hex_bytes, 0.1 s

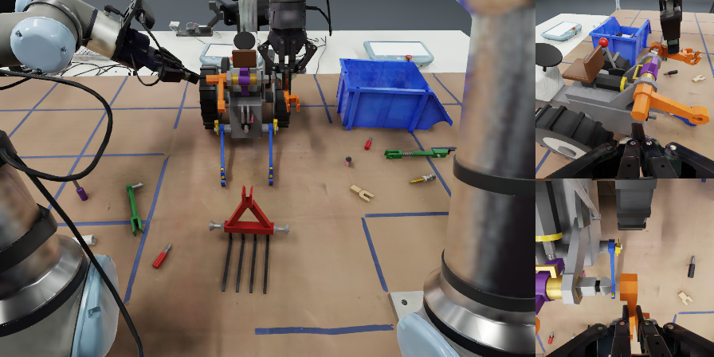R 46 341 656, 2 96 -26, 100 0 5, 10. L -169 340 679, 78 57 25, 30 1 -95, 0. Camera 562, 1 70 71, 100 -1 0

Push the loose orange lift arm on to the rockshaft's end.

800800800800800800FFF81A804829800800800FED
